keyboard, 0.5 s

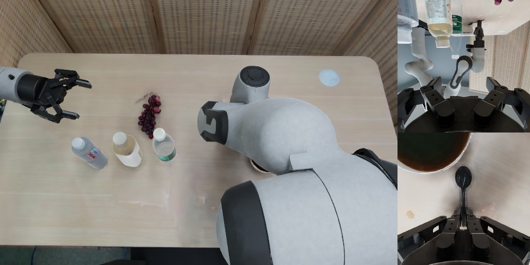R 131 873 340, 0 100 -2, -94 0 -35, 7. L -308 645 333, 97 4 -22, 22 0 98, 85. Camera 894, 0 94 35, 100 0 0

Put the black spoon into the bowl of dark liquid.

R> a11 r59 w6 i1 q2 j1 x7
